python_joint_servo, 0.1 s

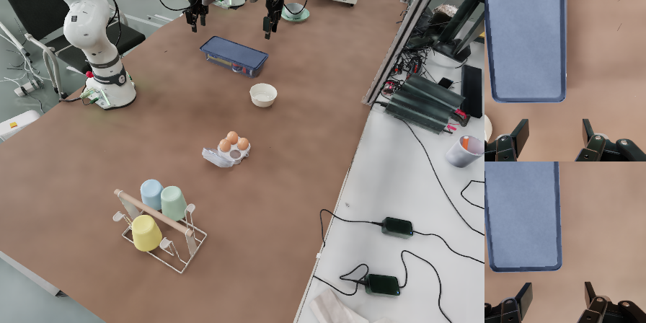R joints 31 -14 35 -146 11 133 60, 168 -126 182, 1 -1 -100, -2 -100 1, 65. L joints -10 47 -55 -82 40 109 112, 471 -2 181, 0 0 -100, 1 100 0, 65. Camera 884 -1138 848, -24 54 -81, 89 46 4
right.servo_j([0.548, -0.248, 0.612, -2.541, 0.189, 2.321, 1.049])
right.gripper.move(0.065)
left.servo_j([-0.174, 0.829, -0.961, -1.439, 0.703, 1.906, 1.951])
left.gripper.move(0.065)

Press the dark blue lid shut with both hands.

right.servo_j([0.564, -0.249, 0.597, -2.534, 0.206, 2.318, 1.035])
left.servo_j([-0.152, 0.807, -0.969, -1.472, 0.690, 1.916, 1.957])
